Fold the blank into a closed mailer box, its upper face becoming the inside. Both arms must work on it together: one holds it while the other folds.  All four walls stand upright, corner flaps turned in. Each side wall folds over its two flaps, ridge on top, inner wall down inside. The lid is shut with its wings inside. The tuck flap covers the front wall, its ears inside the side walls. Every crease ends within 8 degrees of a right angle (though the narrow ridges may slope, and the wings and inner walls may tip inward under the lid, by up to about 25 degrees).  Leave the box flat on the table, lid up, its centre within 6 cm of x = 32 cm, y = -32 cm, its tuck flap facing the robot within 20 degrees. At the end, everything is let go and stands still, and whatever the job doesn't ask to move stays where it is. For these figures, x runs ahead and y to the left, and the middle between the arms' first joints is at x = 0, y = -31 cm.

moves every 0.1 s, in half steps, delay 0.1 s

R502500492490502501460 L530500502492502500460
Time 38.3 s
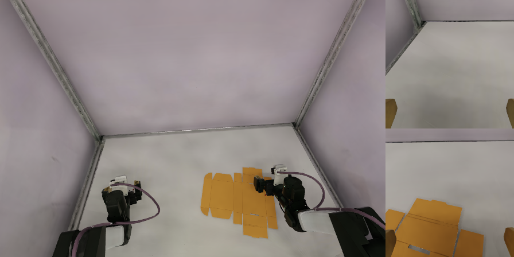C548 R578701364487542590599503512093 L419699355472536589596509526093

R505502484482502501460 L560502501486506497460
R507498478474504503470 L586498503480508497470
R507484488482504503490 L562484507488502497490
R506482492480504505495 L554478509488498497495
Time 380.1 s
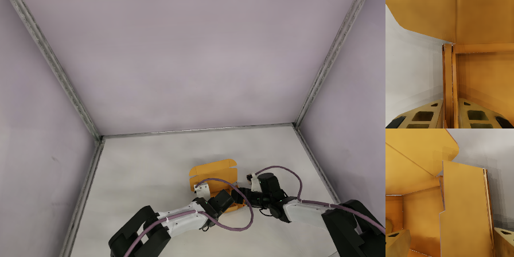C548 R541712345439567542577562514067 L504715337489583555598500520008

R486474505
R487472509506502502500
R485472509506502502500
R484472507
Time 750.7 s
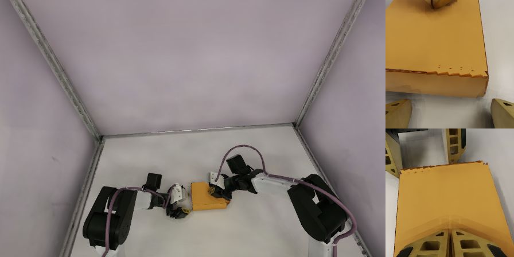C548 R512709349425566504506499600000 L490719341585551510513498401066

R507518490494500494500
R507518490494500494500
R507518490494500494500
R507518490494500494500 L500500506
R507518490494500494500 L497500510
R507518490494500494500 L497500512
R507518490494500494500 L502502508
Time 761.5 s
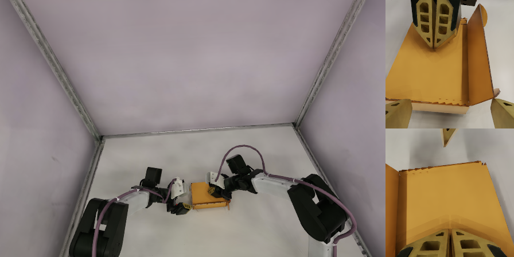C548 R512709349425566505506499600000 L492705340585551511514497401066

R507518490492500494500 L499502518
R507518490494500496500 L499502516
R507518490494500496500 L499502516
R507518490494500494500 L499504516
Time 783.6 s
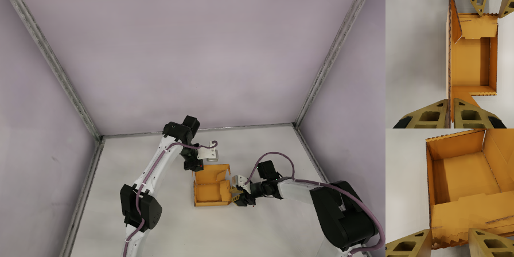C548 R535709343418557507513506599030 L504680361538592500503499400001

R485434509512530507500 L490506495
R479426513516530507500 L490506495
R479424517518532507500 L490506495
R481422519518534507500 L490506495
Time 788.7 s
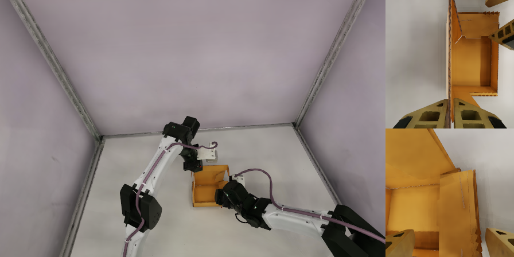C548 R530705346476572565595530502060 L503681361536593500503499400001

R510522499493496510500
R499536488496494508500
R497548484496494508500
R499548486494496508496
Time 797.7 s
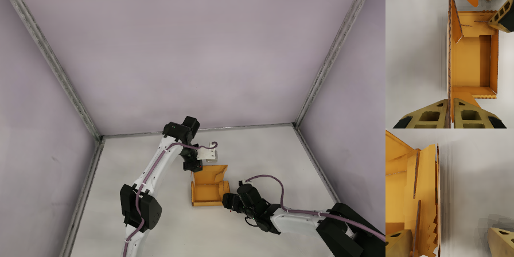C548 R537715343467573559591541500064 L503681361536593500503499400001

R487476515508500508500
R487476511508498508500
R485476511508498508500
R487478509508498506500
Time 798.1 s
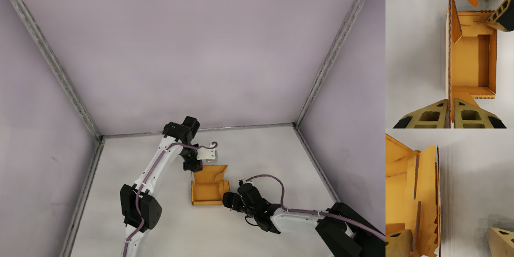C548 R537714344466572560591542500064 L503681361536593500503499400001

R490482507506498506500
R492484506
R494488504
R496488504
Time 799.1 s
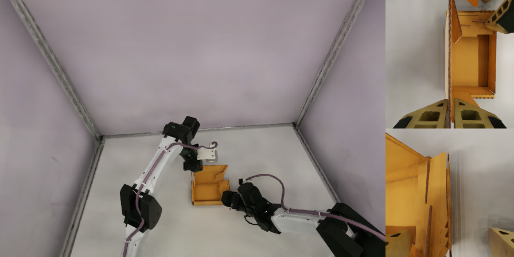C548 R536713345464570562589545501064 L503681361536593500503499400001

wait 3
R490498501
R482498501
R476498501
R472504496
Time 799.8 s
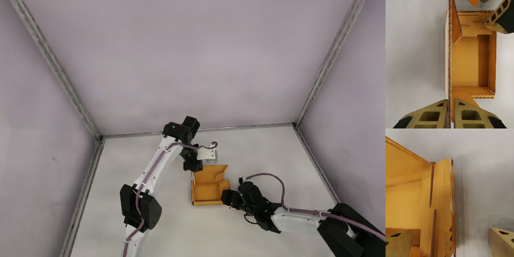C548 R535711346463569563589546502064 L503681361536593500503499400001

R474512493
R482518491496502494500
R490524493494504492500
R494530492495504490500
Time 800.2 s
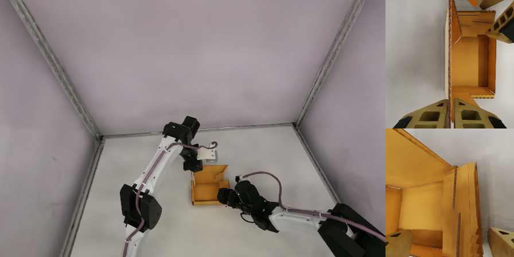C548 R530708347460566563587549504064 L503681361536593500503499400001

R494532492493504490500
R494534492493504488500
R494532492493504488500
R495534490493504488500
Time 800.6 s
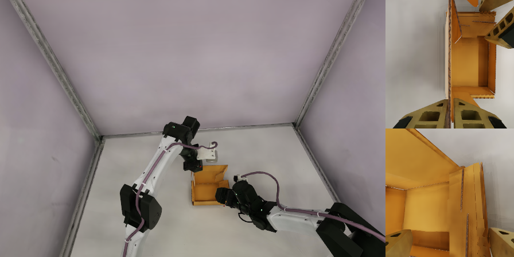C548 R528707347460566564587550504064 L503681361536593500503499400001

R497536488493504488500
R497540488491502485500
R501538488491502485500
R505536488493502488500
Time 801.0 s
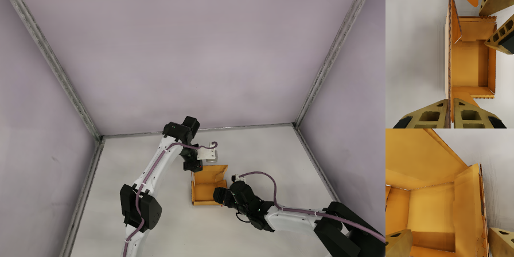C548 R526707347459565564587550504064 L503681361536593500503499400001

R509538486493504488500
R509540486493504488500
R509540486491502485500
R509540486493502486500
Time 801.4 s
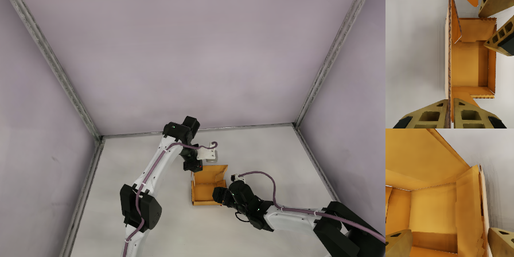C548 R526707347460565564587550503064 L503681361536593500503499400001

R509534488493502488500
R508522492494502492500
R506512496
R504506498
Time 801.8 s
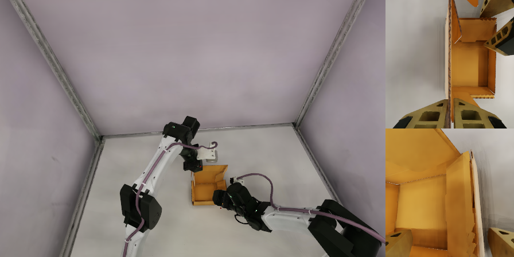C548 R526711346463569562589546502064 L503681361536593500503499400001

hold
hold
hold
hold
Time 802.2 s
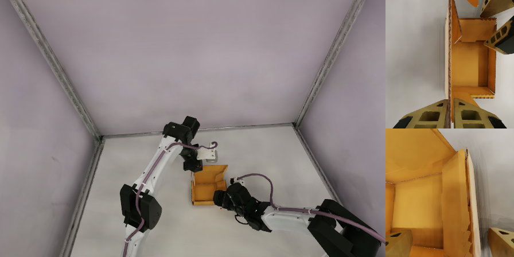C548 R527712346464570562589545501064 L503681361536593500503499400001

R495500512500500498495
R495500520500500494495
R495500524500500494500
R497502516503500486493
R500506508501498478493
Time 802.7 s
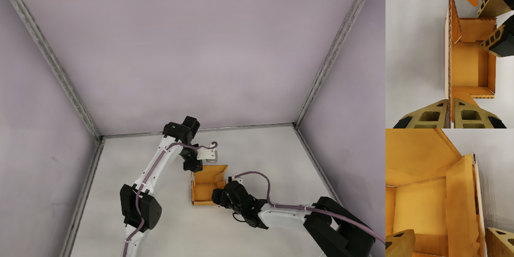C548 R525712348465571562590544500059 L503681361536593500503499400001

R502506506502498472490
R502506502502496468494
R504504498502496466491
R504504498502496464494
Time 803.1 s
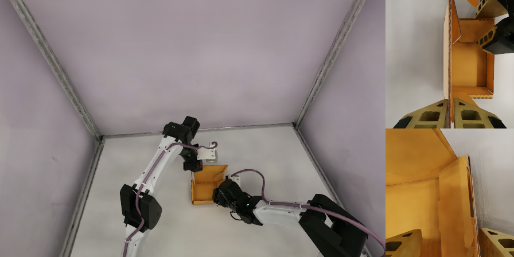C548 R526713349476575562595532499046 L503681361536593500503499400001

R504502498502496464492
R504502498504494464495
R506502498502494466491
R508502498502496468493
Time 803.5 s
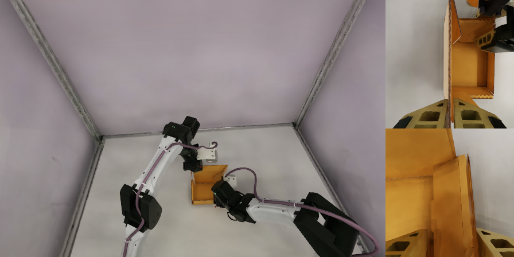C548 R527714349489577562599515500036 L503681361536593500503499400001

R510502501502496472490
R510500499501496474493
R506498498501496482500
R502498498501496488500
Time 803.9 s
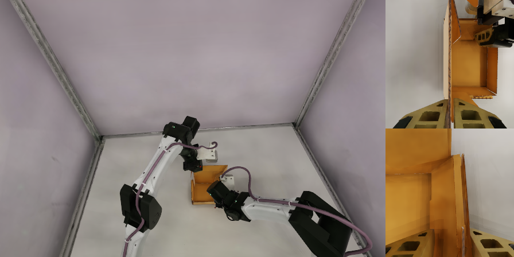C548 R528715349498578562600502500025 L503681361536593500503499400001

R500498498502496492500
R500498498502496494500
R500500500500496494500
R500500500500496496500
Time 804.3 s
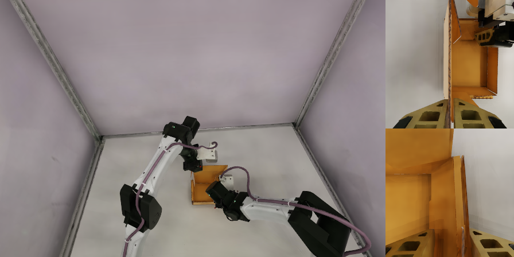C548 R528714349500578563600500500025 L503681361536593500503499400001

hold
hold
hold
R498496500
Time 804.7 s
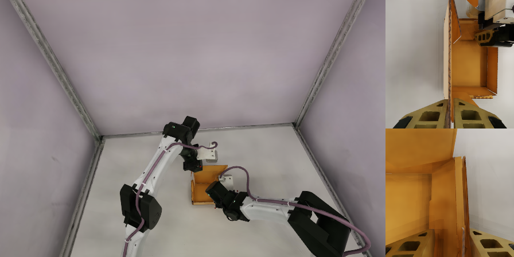C548 R528714349501578563600498502025 L503681361536593500503499400001

R498492502
R502492502500500498495
R504492502500500496495
R504492504500500498492
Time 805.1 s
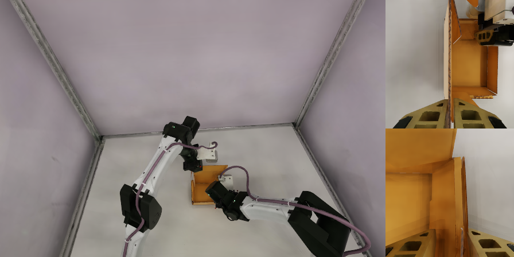C548 R529714349502578563600496502022 L503681361536593500503499400001

R504492504500500500494
R504492504502500502492
R504492504502500504495
R504492504502500506494
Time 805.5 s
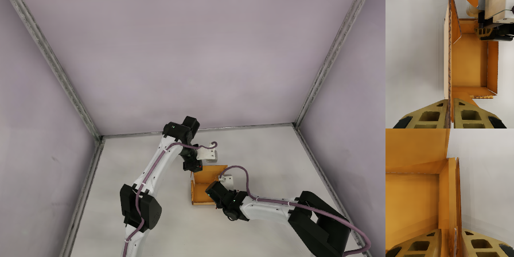C548 R530714349504578563600493502012 L503681361536593500503498400001

R504492504502500506500
R504492504500500506491
R506494502500502506494
R504494502500502506495
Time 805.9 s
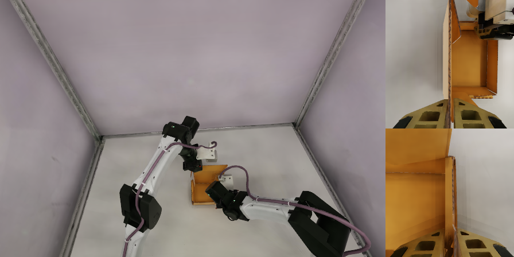C548 R530714349504578563600493503006 L503681361537593500504498400001

R504494502500500506495
R502494500500500506495
R502494500
R502494500
R502496500
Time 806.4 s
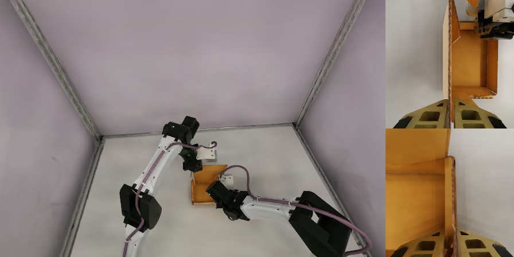C548 R530714349502578562600495503006 L503681361537593500504498400001

R502496500
R502496502
R502496502
R500496502
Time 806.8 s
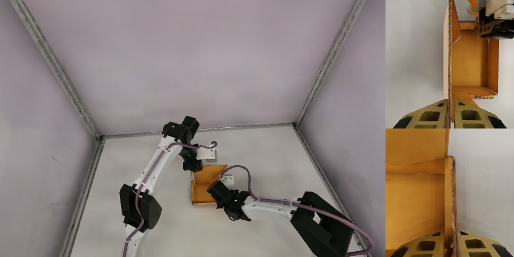C548 R530714349501578562600496503006 L503681361537593500504498400001

R500496502
R500496502
R500496502
R500496502 L496502502
R500496502
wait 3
R500498502502500500514
hold
hold
R502504500500502500491
R502508498498502498491
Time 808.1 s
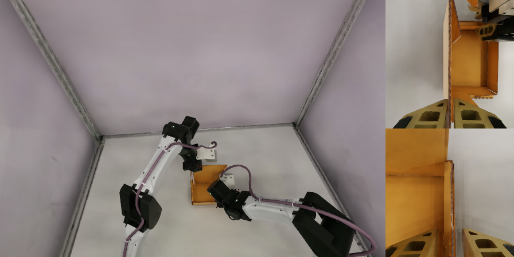C548 R530712349500578563600497503016 L503681361536593500504499400001

R502508498498502498495
R502508498
R502508498
R502508498
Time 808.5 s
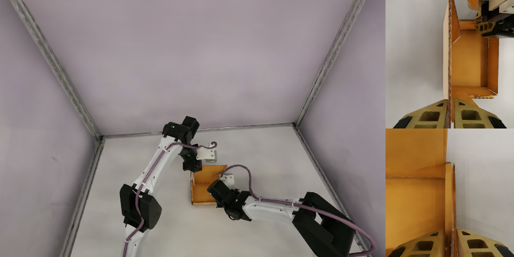C548 R530712349501577563600496503008 L502681361536593500504499400001

R502508498498500500507
R502508498498500500507
R502508498
R502508498
R502508498
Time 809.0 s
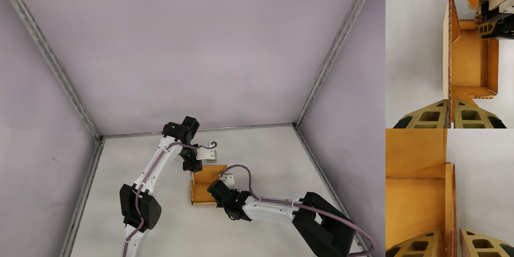C548 R530712349501577563600496503015 L502681361536593500503499400001

R502508498
R502506498
R500506498
R500498496
R500490492
R501480484
R501472476
R502460466
R502448460
R501434448
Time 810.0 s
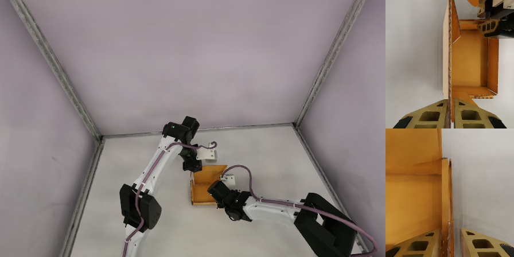C548 R530711348501578562600497502015 L502681361536593500503499400001

R503426440
R505442452498488496520
R504458466498474494520
R503474480496462494510
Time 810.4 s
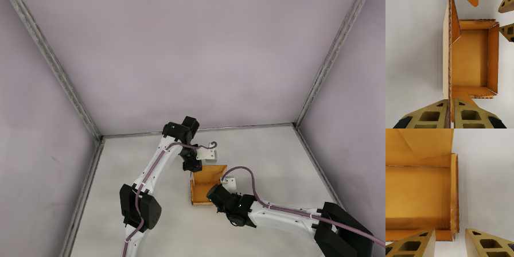C548 R529703341498578563600498505029 L502681361536593500503499400001

R497484480494452494500
R487480485494448500500
R478474493496446504500
R470470492498442508500
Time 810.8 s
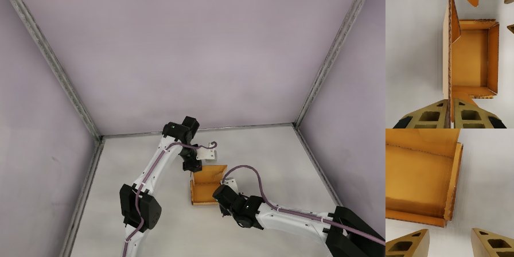C548 R531704338492581558597494523034 L502681361536593500503499400001

R468470492500440508500
R468470490500440508500
R466468490500440508500
R464466490499440510500
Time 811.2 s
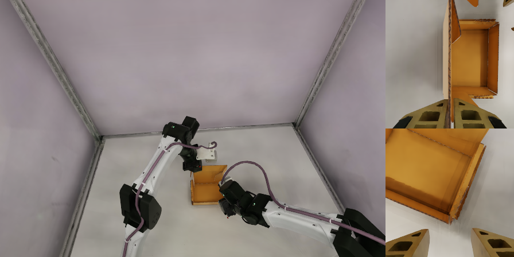C548 R530704338479583551589495545034 L502681361536593500503499400001

R467466488499438510500
R466466490499438510500
R464464492501438510500
R462464494501438510500
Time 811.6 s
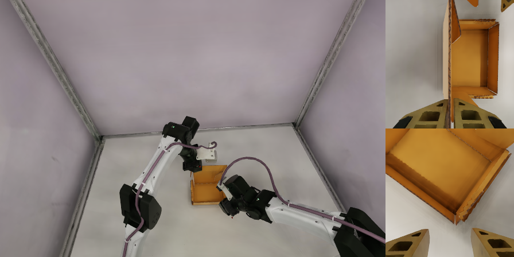C548 R529705337468585541576497565034 L502681361536593500503499400001

R462466496502438508500
R462470498502440508500
R466480494498440504500
R470490490496440502500
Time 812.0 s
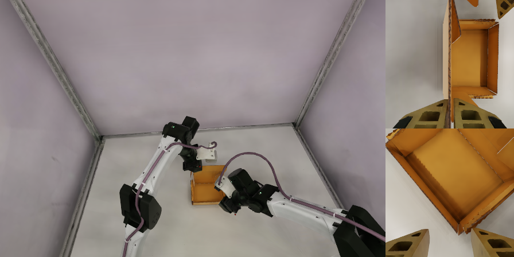C548 R526703338458584534559497581034 L503681361536593500503498400001

R471488488494440502500
R471486488494440502500
R473486487494440502500
R475488485494440502500
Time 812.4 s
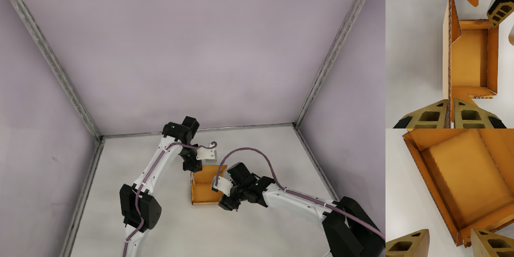C548 R524704340453586522539498592034 L503681361536593500503498400001

R479490481494442504500
R481490479492444504500
R481488479492446504500
R483484479492458506500
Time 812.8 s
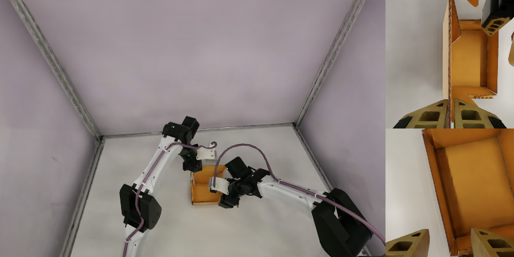C548 R522705340452587511519498598034 L503681361536593500503498400001

R487484479492472506500
R489490477492482508500
R489496481492486508500
R489500483492490508500
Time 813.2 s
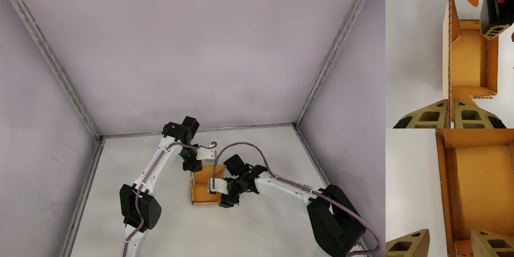C548 R521705340452587505506498600034 L503681361536593500503498400001

R489504483492490508500
R489506483492492508500
R489510485492492508500
R489508485492492508500
